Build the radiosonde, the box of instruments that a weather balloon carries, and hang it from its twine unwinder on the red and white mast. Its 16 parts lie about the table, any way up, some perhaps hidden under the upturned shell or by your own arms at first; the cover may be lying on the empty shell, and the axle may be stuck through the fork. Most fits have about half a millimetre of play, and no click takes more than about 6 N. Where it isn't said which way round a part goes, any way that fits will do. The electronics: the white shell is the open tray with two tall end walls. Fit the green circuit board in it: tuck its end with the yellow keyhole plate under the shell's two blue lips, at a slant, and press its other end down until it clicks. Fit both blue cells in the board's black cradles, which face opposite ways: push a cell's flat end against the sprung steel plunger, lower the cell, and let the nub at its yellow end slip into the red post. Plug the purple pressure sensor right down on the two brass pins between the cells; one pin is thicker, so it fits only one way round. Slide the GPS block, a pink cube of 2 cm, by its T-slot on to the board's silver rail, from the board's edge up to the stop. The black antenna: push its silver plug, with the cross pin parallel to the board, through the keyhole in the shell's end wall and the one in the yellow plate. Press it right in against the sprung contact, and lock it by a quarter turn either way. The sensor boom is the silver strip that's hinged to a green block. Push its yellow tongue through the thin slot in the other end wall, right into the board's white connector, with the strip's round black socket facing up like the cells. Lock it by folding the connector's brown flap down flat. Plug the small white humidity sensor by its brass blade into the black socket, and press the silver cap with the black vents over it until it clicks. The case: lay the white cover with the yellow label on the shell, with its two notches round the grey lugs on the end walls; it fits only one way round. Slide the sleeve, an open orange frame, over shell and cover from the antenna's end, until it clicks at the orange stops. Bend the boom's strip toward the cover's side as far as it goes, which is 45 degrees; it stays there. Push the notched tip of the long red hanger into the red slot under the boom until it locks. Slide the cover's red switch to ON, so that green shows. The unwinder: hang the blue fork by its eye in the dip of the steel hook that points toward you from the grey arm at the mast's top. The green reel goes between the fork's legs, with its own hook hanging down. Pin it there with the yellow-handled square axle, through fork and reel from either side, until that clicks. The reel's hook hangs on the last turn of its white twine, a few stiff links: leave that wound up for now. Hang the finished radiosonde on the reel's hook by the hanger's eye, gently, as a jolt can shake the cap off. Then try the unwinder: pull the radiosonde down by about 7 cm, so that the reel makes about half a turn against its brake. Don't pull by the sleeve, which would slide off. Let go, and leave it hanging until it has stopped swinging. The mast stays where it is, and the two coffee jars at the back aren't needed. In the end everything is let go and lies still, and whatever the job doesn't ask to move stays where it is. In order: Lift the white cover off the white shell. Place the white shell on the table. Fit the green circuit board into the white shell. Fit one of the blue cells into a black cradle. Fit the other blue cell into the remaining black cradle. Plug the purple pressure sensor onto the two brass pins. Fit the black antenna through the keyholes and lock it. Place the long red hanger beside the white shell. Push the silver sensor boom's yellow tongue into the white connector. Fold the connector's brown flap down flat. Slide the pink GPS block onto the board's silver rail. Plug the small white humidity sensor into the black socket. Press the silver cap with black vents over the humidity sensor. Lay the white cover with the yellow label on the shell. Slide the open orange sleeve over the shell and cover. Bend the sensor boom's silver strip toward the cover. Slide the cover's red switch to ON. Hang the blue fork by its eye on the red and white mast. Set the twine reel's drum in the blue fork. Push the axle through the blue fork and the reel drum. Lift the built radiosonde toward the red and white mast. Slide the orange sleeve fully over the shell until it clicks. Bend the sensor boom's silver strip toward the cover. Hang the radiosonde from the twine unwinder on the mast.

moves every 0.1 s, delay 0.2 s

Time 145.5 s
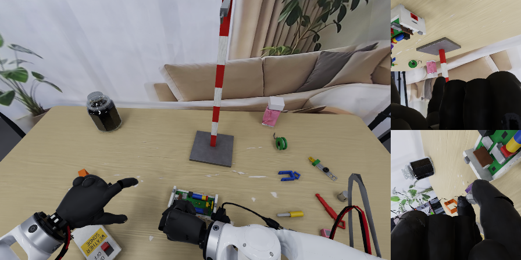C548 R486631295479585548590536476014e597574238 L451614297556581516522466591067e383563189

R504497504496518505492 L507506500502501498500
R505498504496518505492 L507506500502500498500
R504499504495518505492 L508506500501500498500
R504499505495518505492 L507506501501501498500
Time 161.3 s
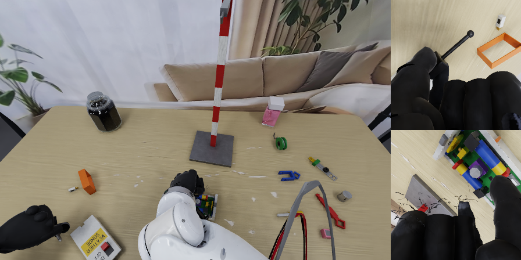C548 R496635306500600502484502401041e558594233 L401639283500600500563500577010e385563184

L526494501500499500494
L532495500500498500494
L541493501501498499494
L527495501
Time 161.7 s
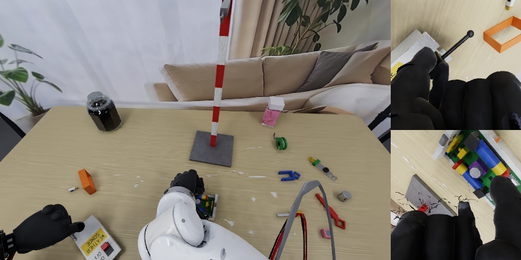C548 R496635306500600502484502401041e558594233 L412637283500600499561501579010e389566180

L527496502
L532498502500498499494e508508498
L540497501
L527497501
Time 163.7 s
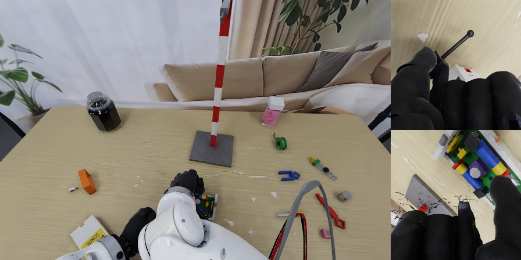C548 R496635306500600502484502401041e558594233 L467644282500600499552500585010e415585179

L505508502
L503505502
L501504502
L500505502
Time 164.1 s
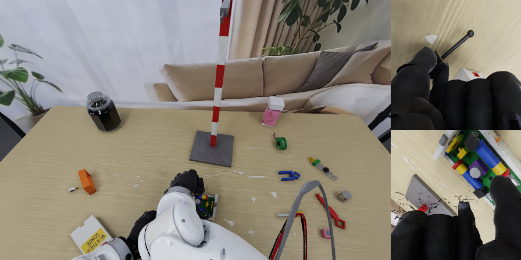C548 R496635306500600502484502401041e558594233 L470648282500600499551501586010e416586180

L500506501
L500506501
L500505501
L500502502
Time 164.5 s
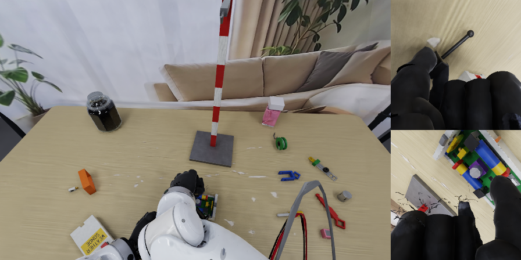C548 R496635306500600502484502401041e558594233 L470651282500600499552501586010e417587180

L500499502
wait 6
L499499501500500500519
L499499501500500500519
L497493501500499500510
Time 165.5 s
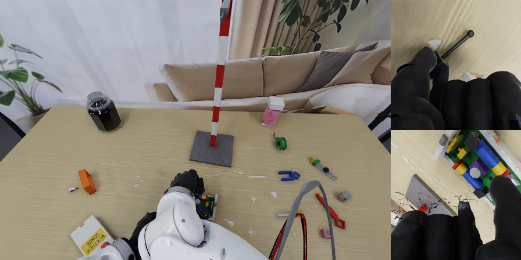C548 R496635306500600502484502401041e558594233 L470652282500600499552500586010e417587180

L496488501
L498479501
L499472500
L500480500
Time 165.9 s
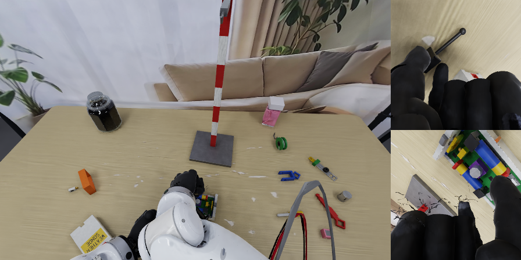C548 R496635306500600502484502401041e558594233 L469648283500600499551500586020e417587180

L499493500
L499501498
hold
hold
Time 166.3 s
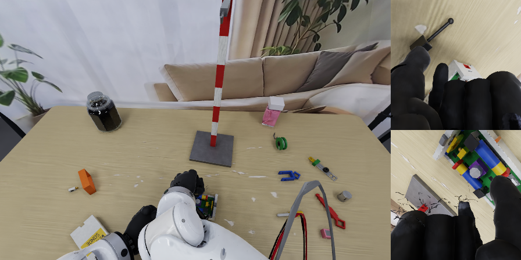C548 R496635306500600502484502401041e558594233 L469642283501600500551500586020e415586180

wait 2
L504498503501501499500e492499506
L513491508504503498500e475498519
L519488510505504497500e457493535
L514493504503503498500e446485546
L499503497499501501500e446476547
L485511491496499504500e455473540
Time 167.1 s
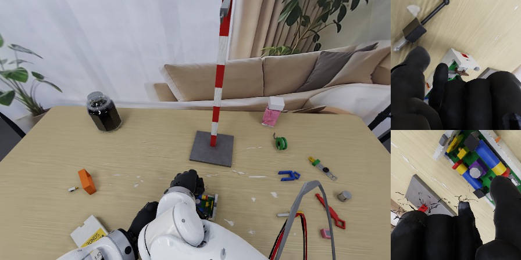C548 R496635306500600502484502401041e558594233 L474639285505600503552495585020e405584188

L483510493497498505500e472479526
L492505496499499503500e489491511
hold
hold
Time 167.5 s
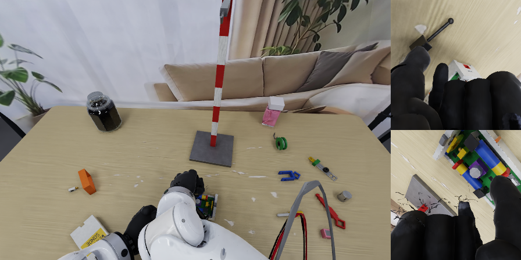C548 R496635306500600502484502401041e558594233 L469642283500600500550500586020e389575201

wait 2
Le492493513
Le486487524
Le485484530
Le486483532
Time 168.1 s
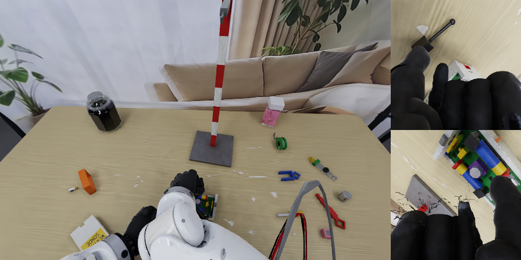C548 R496635306500600502484502401041e558594233 L469642283501600500550500587020e387573205

L497501500e486480535
L495501500e487477538
L494502500e488475539
L493502500e490473541
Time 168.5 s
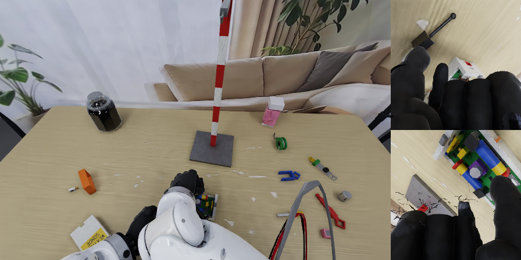C548 R496635306500600502484502401041e558594233 L471641283501600500551499586020e383569215

L491502500e492470545
L491502501e494467549
L488503501e496466549
L485504501499498502500e496470540
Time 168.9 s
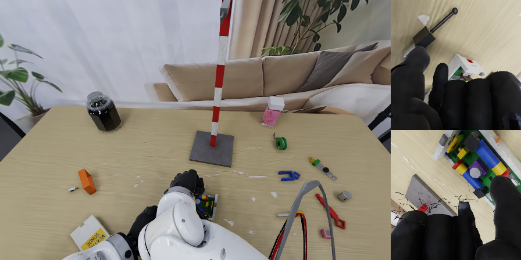C548 R496635306500600502484502401041e558594233 L472641282502600500552499585020e382564224

L482504502499497503500e496473532
L480505502499497504500
L479505503500496504500
L480505502500496503500e496484513
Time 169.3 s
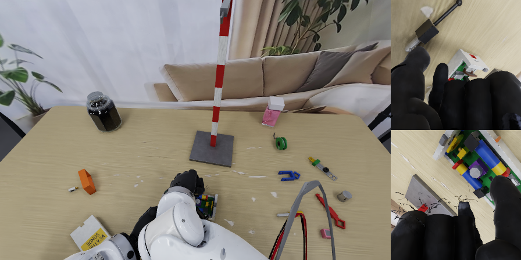C548 R496635306500600502484502401041e558594233 L474641282503600500554498584020e382561231

L481504502499496503500e496484512
L481504503499496503500
L482504502499496503500
L482504502500496503500
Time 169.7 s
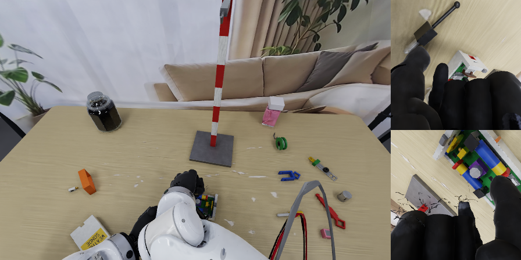C548 R496635306500600502484502401041e558594233 L474641282503600500554499584020e381559234

L487504499499497502500
L491505497
L495503498
L497501499
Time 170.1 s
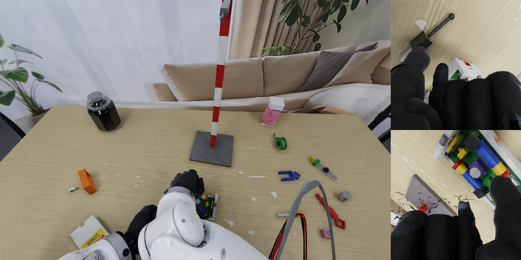C548 R496635306500600502484502401041e558594233 L470641283501600500551499586020e381557235

L498501500
hold
hold
hold
